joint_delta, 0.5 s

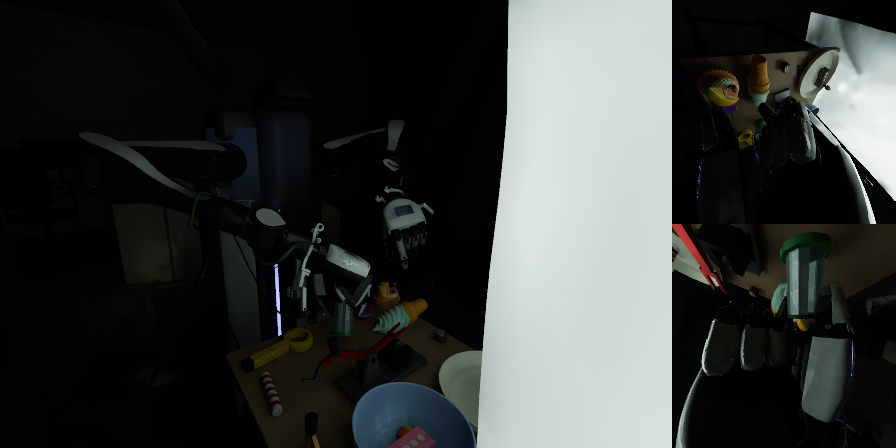R joints -24 -62 44 -76 0 0, 338 -6 77, -47 43 -77, -63 -78 -5, 37, tips 48 101 62, 50 39 68, 27 74 -2, 39 71 -18, 48 69 -36. L joints 21 -20 17 66 22 0, 302 184 131, -10 -30 -95, 95 -31 0, 36, tips 32 -110 65, 36 -40 73, 25 -74 9, 40 -72 -4, 57 -69 -15. Camera 821 -345 411, -81 53 -25, 55 84 0

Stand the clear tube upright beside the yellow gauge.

R461473672522745655463l500500500 L500500500500500500506t500501500i500499500
